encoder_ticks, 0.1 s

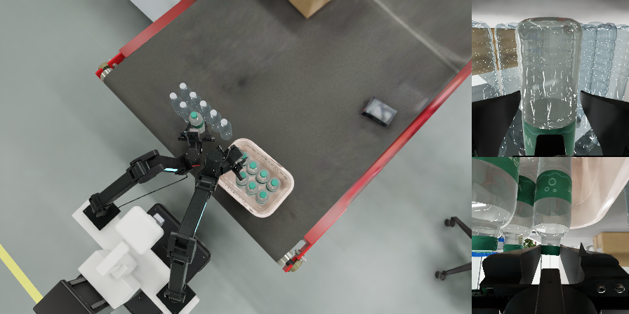R joints 28 127 104 -11 32 20, 579 -44 205, 85 -15 -51, 17 99 -1, 28. L joints -16 151 80 71 -58 -1, 565 236 77, 74 68 -3, -68 74 -2, 67. Camera 345 -237 1488, 16 16 -97, 71 -71 0
2363,3494,3227,1925,2415,2279,28,1865,3761,2962,2860,1383,2034,67

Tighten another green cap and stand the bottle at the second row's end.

2365,3457,3244,1878,2394,2264,0,1853,3684,2921,2824,1370,2031,68
